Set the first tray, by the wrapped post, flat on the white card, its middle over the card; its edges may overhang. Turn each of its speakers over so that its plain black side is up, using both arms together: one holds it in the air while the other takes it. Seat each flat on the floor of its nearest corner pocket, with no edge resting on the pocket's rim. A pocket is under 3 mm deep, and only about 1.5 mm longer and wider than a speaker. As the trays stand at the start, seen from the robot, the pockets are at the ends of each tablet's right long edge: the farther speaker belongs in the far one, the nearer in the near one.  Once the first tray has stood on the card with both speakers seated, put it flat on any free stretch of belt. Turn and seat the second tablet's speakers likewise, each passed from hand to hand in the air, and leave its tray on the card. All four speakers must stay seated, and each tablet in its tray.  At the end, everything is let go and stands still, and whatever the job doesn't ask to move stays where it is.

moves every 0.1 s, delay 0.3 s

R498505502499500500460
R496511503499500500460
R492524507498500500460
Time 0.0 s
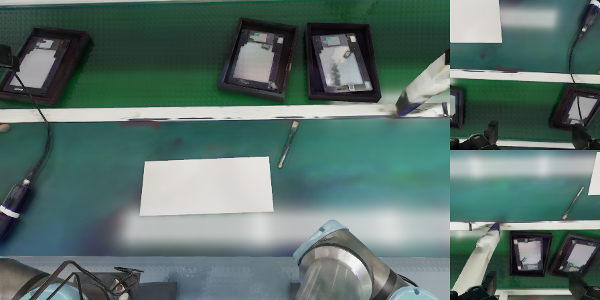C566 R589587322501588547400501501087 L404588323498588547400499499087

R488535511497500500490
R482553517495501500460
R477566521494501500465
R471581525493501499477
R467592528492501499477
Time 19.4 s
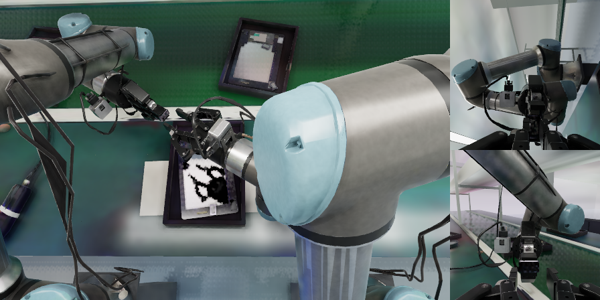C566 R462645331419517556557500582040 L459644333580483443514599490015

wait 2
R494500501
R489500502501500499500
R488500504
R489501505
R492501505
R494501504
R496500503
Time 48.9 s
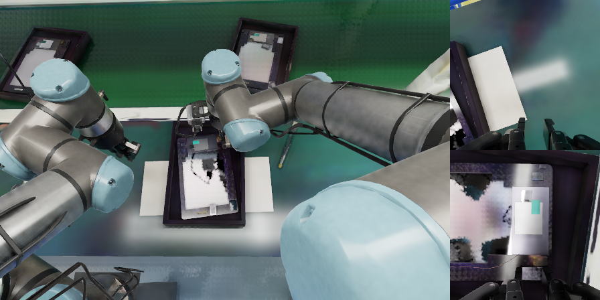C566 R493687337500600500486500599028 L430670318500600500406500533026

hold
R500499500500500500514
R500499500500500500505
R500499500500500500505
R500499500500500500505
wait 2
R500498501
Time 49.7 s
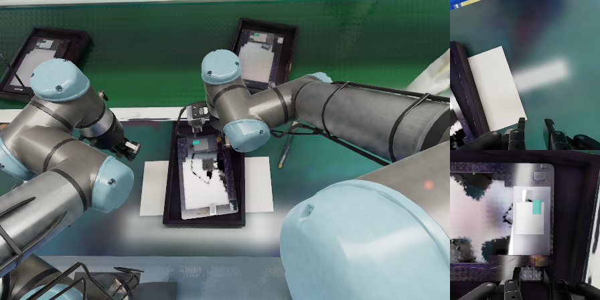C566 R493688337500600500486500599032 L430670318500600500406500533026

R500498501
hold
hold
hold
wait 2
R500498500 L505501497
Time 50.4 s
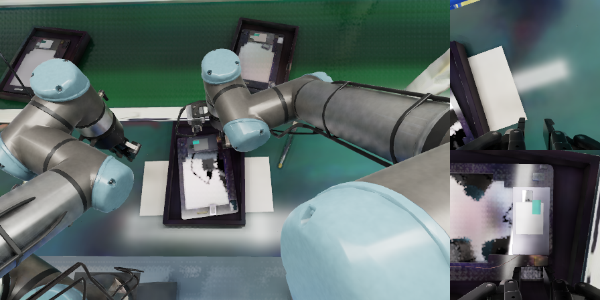C566 R493687337500600500486500599032 L430670318500600500406500533026

R500496500 L509501495500499500500
R500489500 L520502488500497500500
R500482500 L528502483500495500500
R511472498 L542503474500492500500
R521463496500498500500 L553504467500490500500
R544463491500496500500 L565505460500487500500
R564466487500494500500 L574506454500485500500
R581472482500492500500 L579506451500484500500
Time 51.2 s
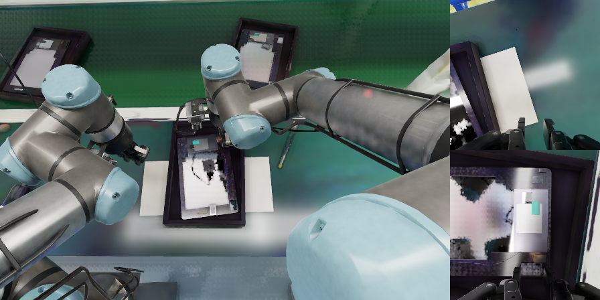C566 R493684337500600500486500599032 L435670315500600500405500531026

R591476480500491500500 L582506449500484500500
R596478479500491500500 L584507448500484500500
R598479478500490500500 L584507448500484500500
R599480478500490500500 L576511452500485501500
R599480477500490500500 L567514457500487501500
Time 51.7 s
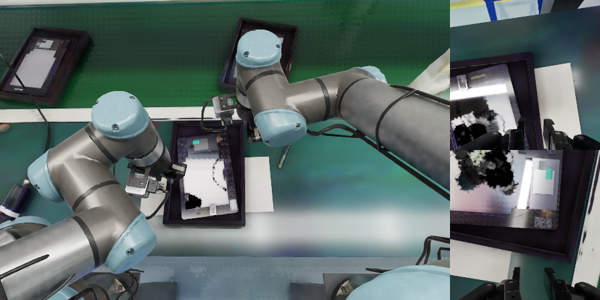C566 R512673334500600500479500598032 L459672302500600500401500515026

R588483480500491500500 L550518468500490501500
R577485482500493500500 L536521478500493500500
R558489486499495500500 L522519487500496500500
R542492489499496500500 L512517492
R526496492 L506512496
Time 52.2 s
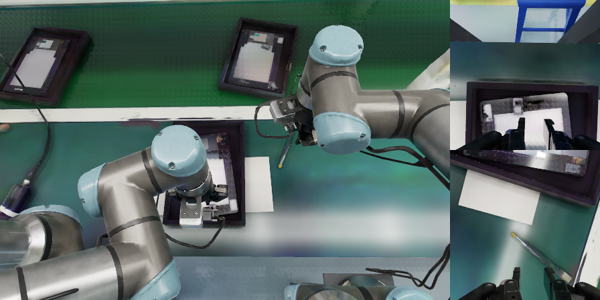C566 R542666329500600501470499595032 L480675289500600500400500500026

R515498495 L503508498
R508500496 L501505499
R504501498 L500503499
R502501498 L500502499
R501501498
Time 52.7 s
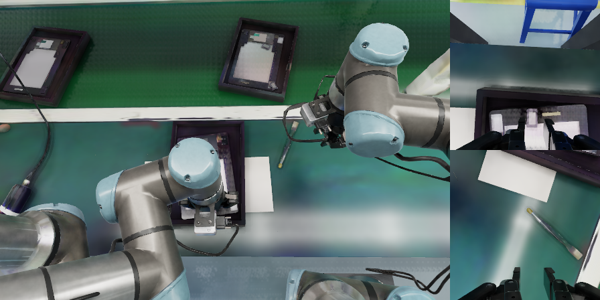C566 R554663326500600500466500594032 L485679286500600500400500498026

R500501499
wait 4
L500504500
L500509501500499500500
L500515501
L501519501
L500519501
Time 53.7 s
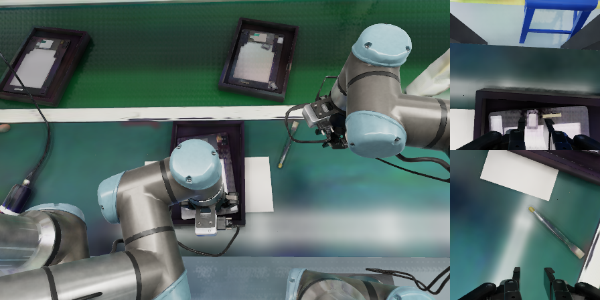C566 R555664326500600500466500594032 L485680286500600500400500498026

L500517500
L500513500
L500510500
L500506500
L500504500
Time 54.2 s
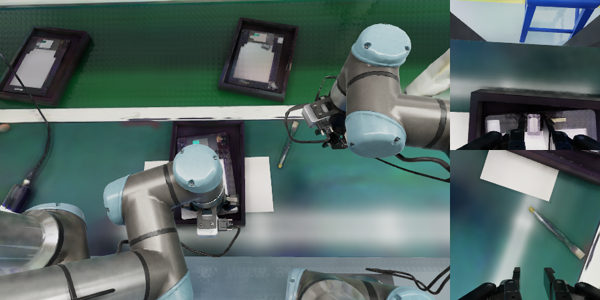C566 R555664326500600500466500594032 L485685286500600500400500497026

L500502500
hold
hold
hold
hold
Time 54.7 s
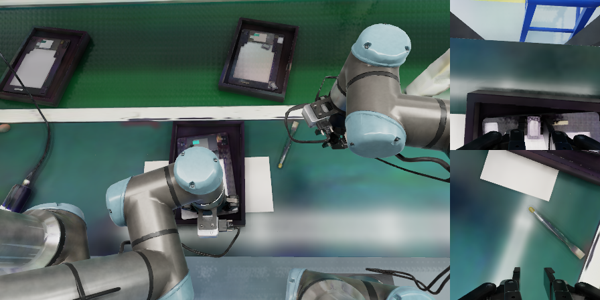C566 R555664326500600500466500594032 L485687286500600500400500497026

R500500500501500500507 L500500500500499500474
R499500500501501500507 L500499500500499500474
R499500499501501500507 L500499500500499500474
R499501498501501500507
R499501498 L500500500500500500485
R498500499 L500500500500500500485
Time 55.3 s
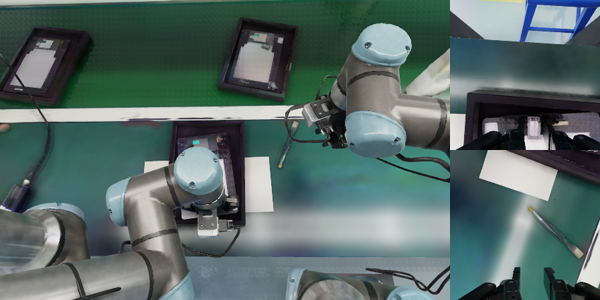C566 R555663326500600500466500594035 L485687286500600500400500496020

L500496501500500500485
L500493501
R496499500502502501500 L499488504
R493498500503504501500 L497484507499501500490
R483495499509509504500 L492477514496506503490
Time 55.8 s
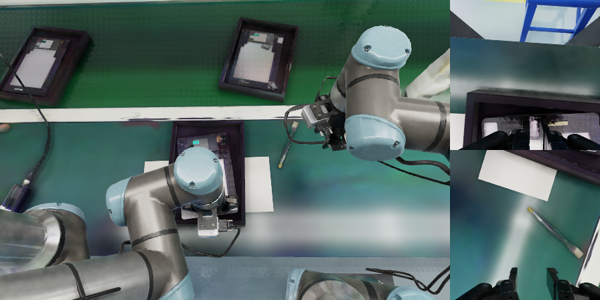C566 R554663326500600501467499594039 L485687286499600500400499496015

R474492498514514506500 L488470520492510506490
R459488497521522511500 L482462529482519510490
R446484496526527516500 L478456536473526513490
R432480496530532525500 L474454541460532511490
R422476496532534532500 L471454543450536508490
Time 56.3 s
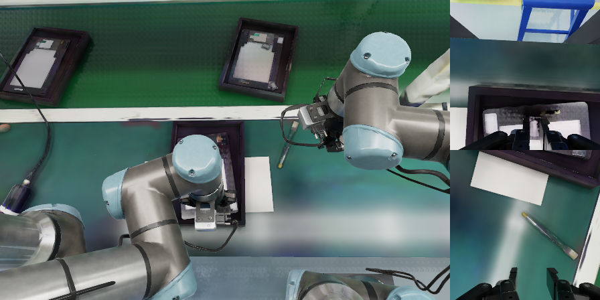C566 R551663325497600508473492596039 L483682289497600497400497500015

R414474496531533540500 L471456543442534498490
R410473496529530546500 L472458543436531489490
R411474496524524548500 L474461542435523477490
R414475495520519548500 L476463541435516468490
R420477495514513547500 L478466540440506459490
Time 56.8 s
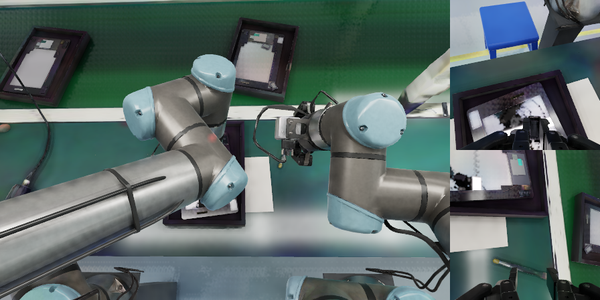C566 R531657325480589541511461591039 L476669300480590461406494535015

R424479496511509545500 L479469540444498452490
R426481498507504543500 L481471540451488447490
R426483499505501542500 L482473540457480443490
R421484502502498543500 L483475540466471441490
R416485504500495544500 L483477540473464441490
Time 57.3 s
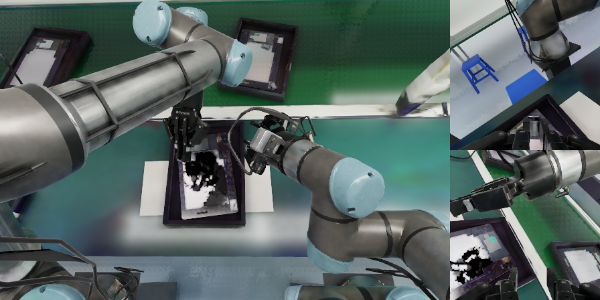C566 R508650324455564562547458577039 L469659310490557418418543539015

R416487509499493541500 L484479540483457442490
R417491512498491537500 L484480540490452445490
R427496514497491529500 L485483536497452453490
R437499515497492522500 L486486533501454461490
R451502515498494514500 L489490527503461471490
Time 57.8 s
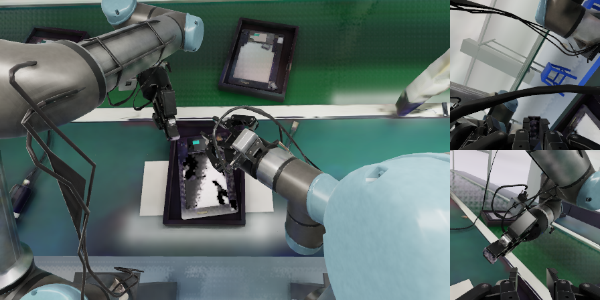C566 R482644325430533563562483577039 L463650322540509409463592493015

R462503514499496509500 L491494521504467479490
R474503512499498505500 L493497515504476486490
R482503510 L495498510503483491490
R489503507 L496500506502489495490
R493502505 L497501504501494497490
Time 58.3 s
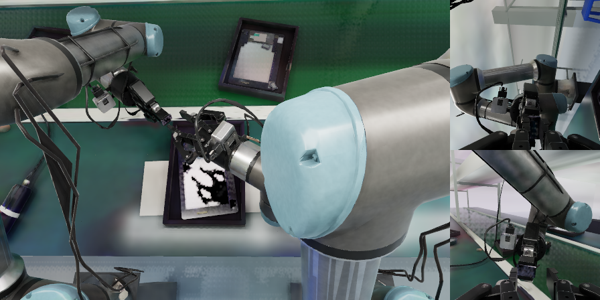C566 R465643329420519557558498582039 L460645330573487432505599486015

R496502503 L498501502501497498490
R498502502 L499501501
R499502502
R500502502
R500502502
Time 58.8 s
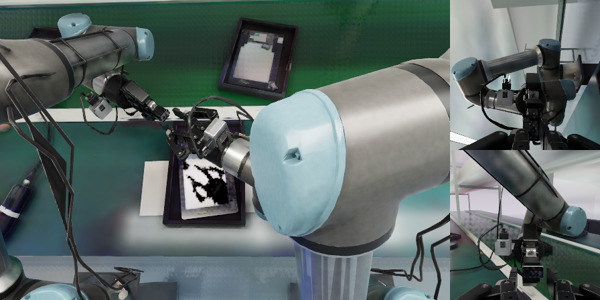C566 R460644330419517556557500582039 L459644333580483443514599490015

hold
hold
hold
hold
hold
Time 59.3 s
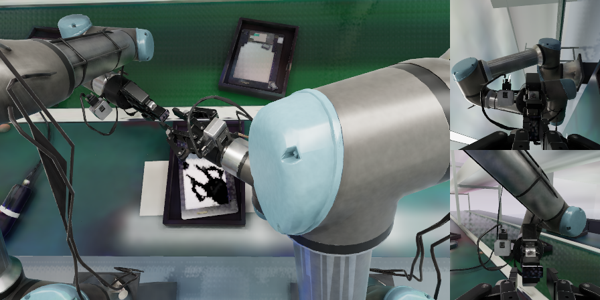C566 R460644331419517556557500582039 L459645333581483443515598490015

R499499501
R497499502501499499500
R496500503
R494500504
R494500503
R495500502
R496501502
R497500501
R498500500
hold
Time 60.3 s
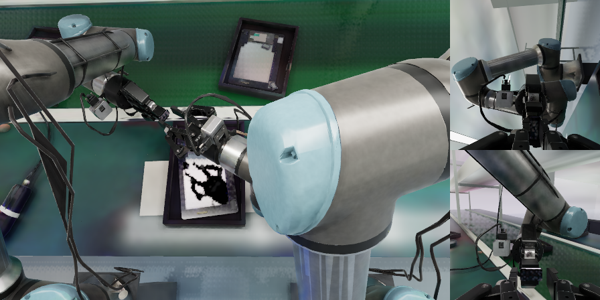C566 R459644332419518556557499582039 L459645333581483443514598490015

hold
hold
R499500500500500500460
R500500500500500500460
R500500500500500500460
hold
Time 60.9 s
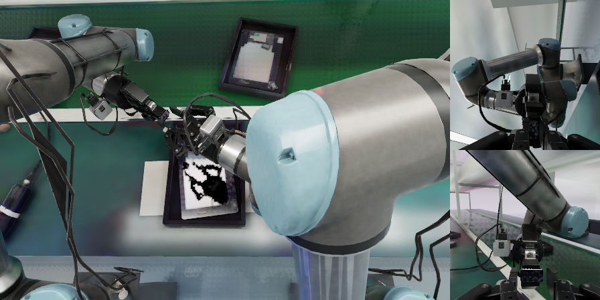C566 R458644332419518556557499582039 L459645333580483443514598490015

R501500499500500500473
R502500497499500500478
R501500497499500500481
R500500496499499500484
R501499498500500500492
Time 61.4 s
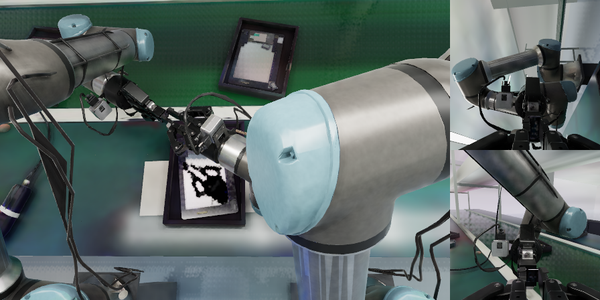C566 R459644333419517557557499582017 L458645332580482443515598490015

R501499499
R501499500
hold
hold
hold
hold
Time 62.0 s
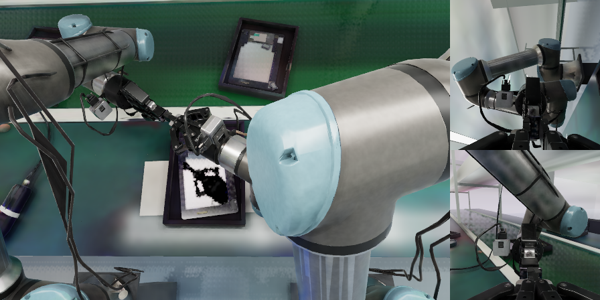C566 R459644332419518556557499582000 L459645333580483443515598490015

R502499498500500500540
R503499498500500500540
R503499498500500500540
R503499498500500500539
R502500499500500500525
R501500500500500500511
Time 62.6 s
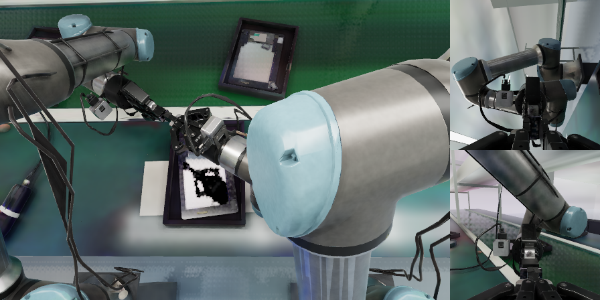C566 R459644332419518556557499582000 L459645333580483443514598490015

R500500501
R498500502
R498501502
R497501503
R497501502
R498502502
R498502501
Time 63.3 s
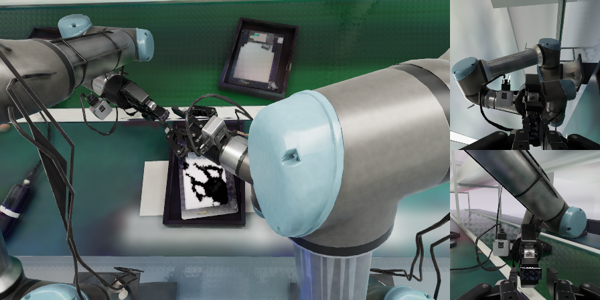C566 R459644332419518557557499582040 L459645333580483443514598490015

R499502501
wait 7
R499499500
R498499500
R497499501
R497499501
R498499501
hold
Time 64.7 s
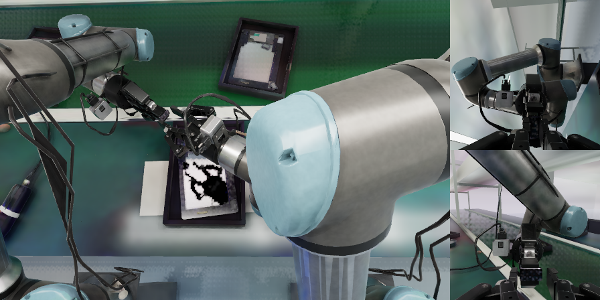C566 R459644332419518556557499582040 L459645333580483443514598490015

hold
hold
hold
R500500500500500500460
R500500499500500500460
R500500499500500500460
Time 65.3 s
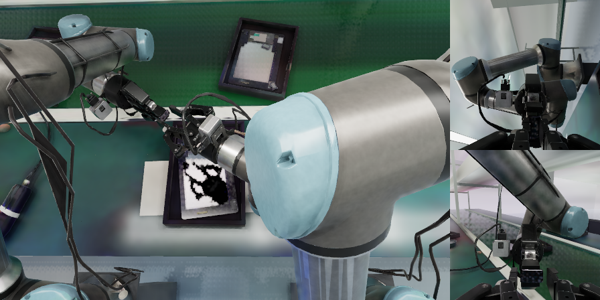C566 R458644333419518556557499582040 L459645333580483443514598490015

hold
R501500500500500500472
R501500500500500500472
R501500500500500500472
hold
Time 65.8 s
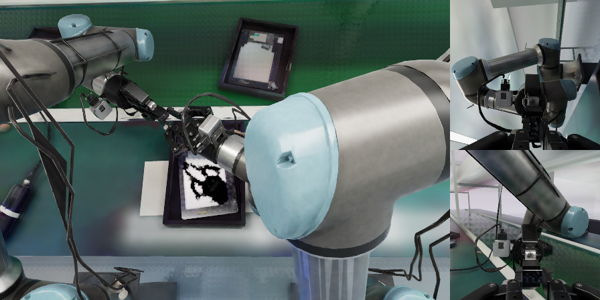C566 R458644333419518556557499582027 L459645333580483443514598490015

L500500500499500500514
L499500500499500500511
L499500500499500500511
L499500500499500500511
R502499499 L498501502
R504499497 L496502503
R508499494500500499490 L491504505502501500500
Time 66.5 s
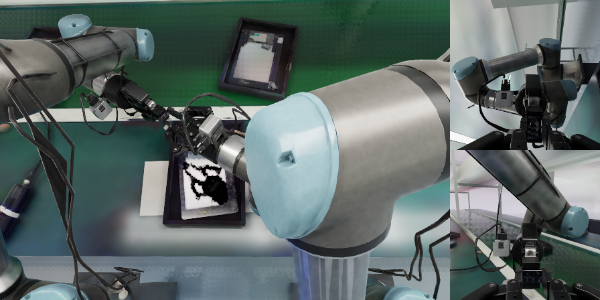C566 R458644333419518556557499582027 L459644333580482443514598490024

R511499491500500497490 L487506506504503500500
R519502483498501492490 L482509503510510500500
R526505476496501487490 L478513501515516499500
R533510467493501479490 L474518496524524500500
R538515461491501472490 L471522492531531501500
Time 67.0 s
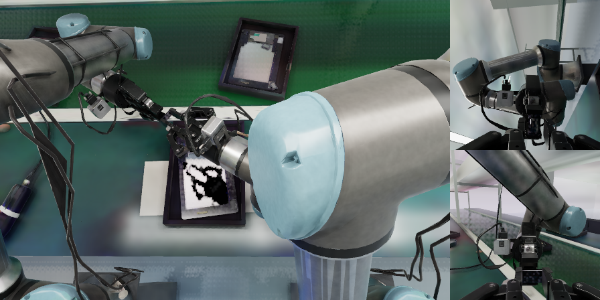C566 R460644331420519557557499582027 L457645334580483442514599491026

R540519457489499466490 L469526487539537504500
R541523454488497462490 L468527484546541507500
R541527453487493459490 L468529483551541511500
R540529452486490458490 L469530483555539513500
R541532450485485455490 L470530483558535515500
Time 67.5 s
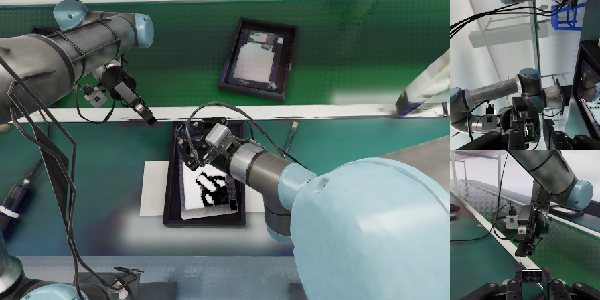C566 R469647323427540556557491582028 L449650331562501422514598512026

R542534448484481453490 L472529484560531516500
R544538446482475450490 L474528484562525517500
R546542443479470447490 L475527485564520517500
R545547445478467450490 L476526485566514515500
R543549448477465452490 L477525484567509513500
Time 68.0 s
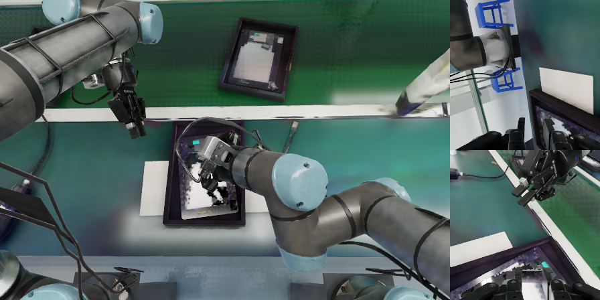C566 R481656310448575541541480589028 L440659325525554420516580558026

R536549457479469461490 L480522486561505509500
R530548465482473469490 L483518487553502506500
R521541476487480479490 L488513491540500503500
R514535484491486486490 L491509493529499502500
R508526491494491492490 L495506496518499501500
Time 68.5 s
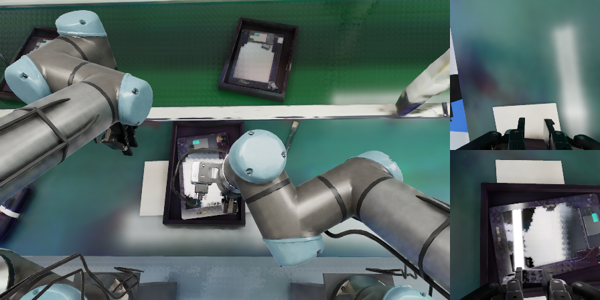C566 R494670294485598511502489599028 L432667320502595469518530594026

R504519495497495495490 L497503497511499500500
R501512498498497497490 L499502498506499500500
R500507499 L500501499503500500500
R500504499
R500502500
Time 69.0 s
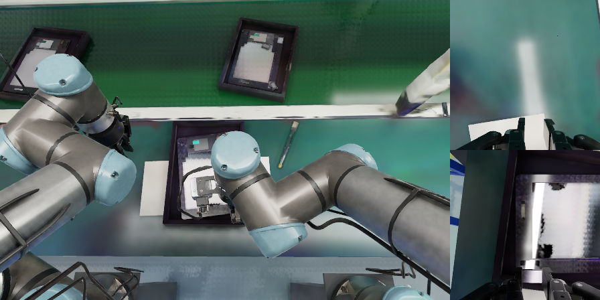C566 R499680290499600501487499599028 L430670318499600498517502598026

hold
hold
hold
hold
hold
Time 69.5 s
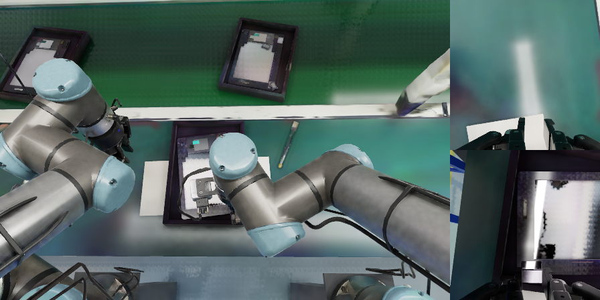C566 R499682289501600500486500599028 L430670318499600500517500598026

R498506500
R497511500500501501490
R498514500
R499515499
R500513498
R500510499
R501507499
R501506499
R501504499
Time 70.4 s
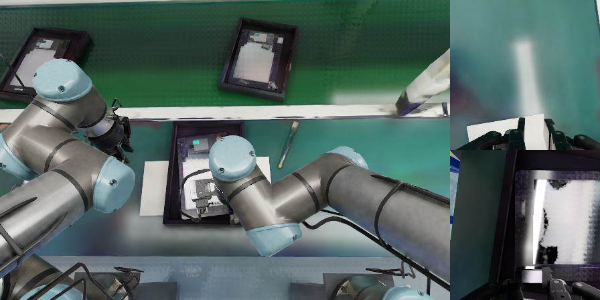C566 R498685290500600500486500599028 L430670318499600500517500598026

R501503498
R501503498
R500502498
R500502499
hold
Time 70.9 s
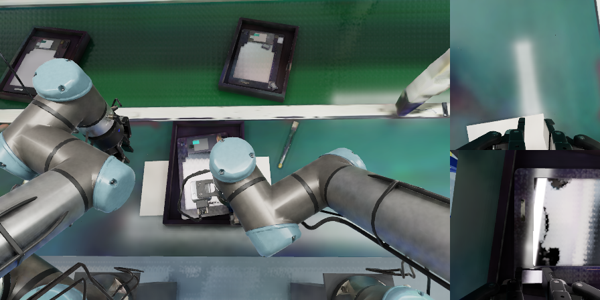C566 R498686290500600500486500599028 L430670318499600500517500598026

hold
hold
hold
R500500499
hold
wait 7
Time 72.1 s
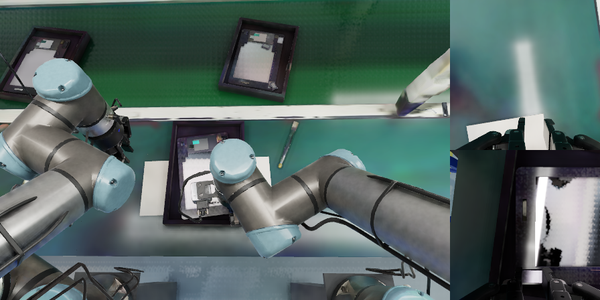C566 R498687289500600500486500599028 L430670318499600500517500598026

hold
R500499501501500500514
R500499501501500500505
R500499500500500500505
R500500500500500500505
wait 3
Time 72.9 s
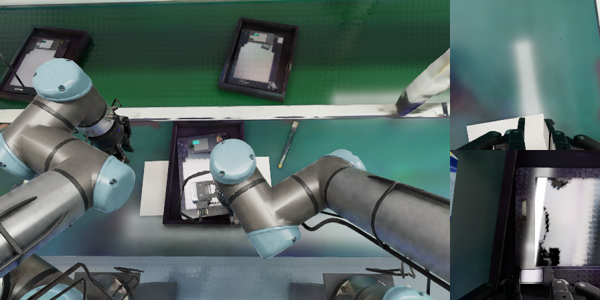C566 R498687289500600500486500599033 L430670318499600500517500598026

hold
R501498500
R500495500
R500489500
R500484501
R501474505501493500500
R502467509501486501500
R505471518502470501500
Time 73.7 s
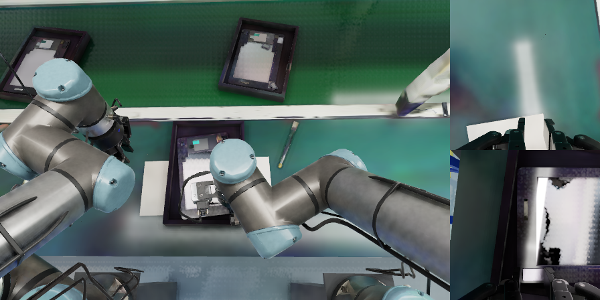C566 R498686289500600500486500599032 L430670318499600500517500598026

R507477526502455502500
R509486534503440502500
R511492540503430503500
R512496544503423503500
R513498546503419503500
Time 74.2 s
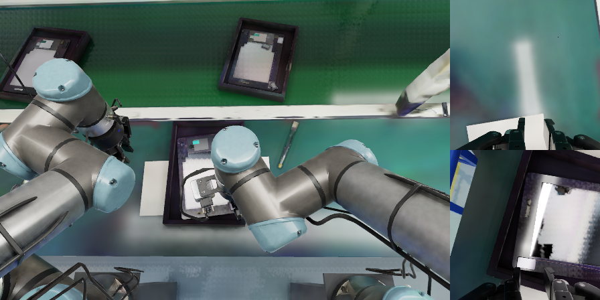C566 R499679292499600501466499594032 L430670318499600500517500598026

R512500543503424503500
R511500540503430503500
R509505533503442502500
R507508527502454502500
R505510518502470501500
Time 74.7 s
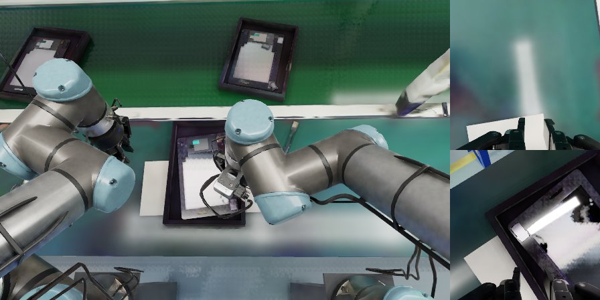C566 R502677304496600501411496546032 L430670318499600500517500598026

R503511512501482501500
R502508507501490501500
R501505504500495500500
R501503502
R500502501
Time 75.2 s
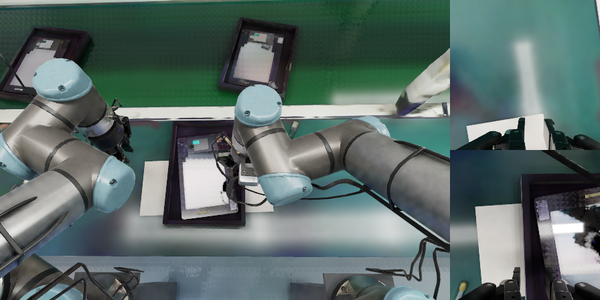C566 R504680311493600500400493503032 L430670318499600500517500598026

hold
hold
hold
hold
hold
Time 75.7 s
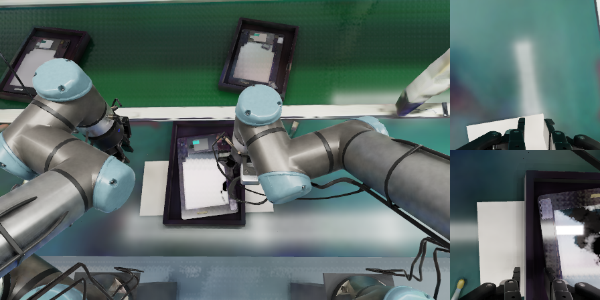C566 R505681311493600500400493500032 L430670318499600500517500598026

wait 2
R501503500500500500491
R501505500500500500491
R501512500500500501491
R501518500
R501520499
R501520499
R501516499
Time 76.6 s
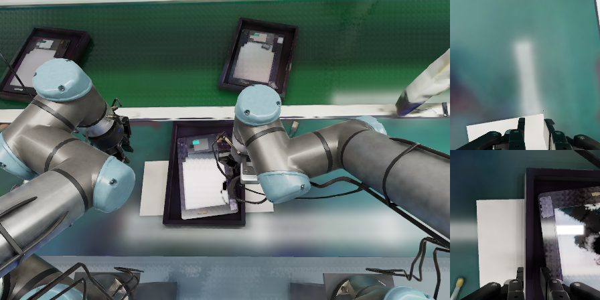C566 R504682312493600500400493500024 L430670318499600500517500598026

R501513499
R501508499
R501505499
R501503499
R500502499
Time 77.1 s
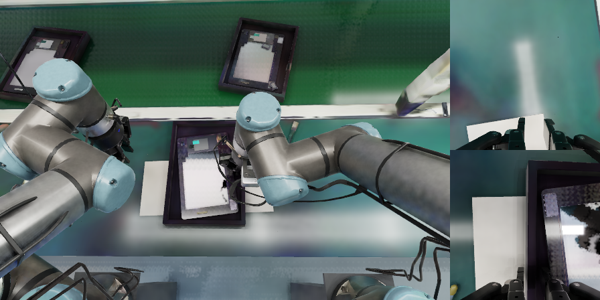C566 R505687312493600500400493500023 L430670318499600500517500598026

hold
hold
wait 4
R500500501501500500476
R500500501501500500476
R500500501501500500476
